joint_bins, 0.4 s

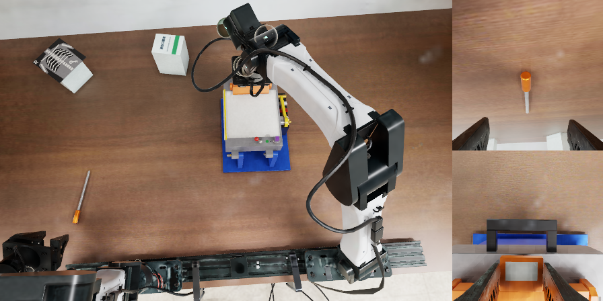R joints 26 124 112 -57 10 26, 470 -53 148, 39 -2 -92, -4 -100 0, 29. L joints 85 81 42 -52 31 -84, 106 448 80, 52 -7 -85, 19 98 4, 55. Camera 61 30 791, 31 -1 -95, -7 -100 -1

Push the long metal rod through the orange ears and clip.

128 128 128 128 128 128 0 124 131 121 142 129 120 153
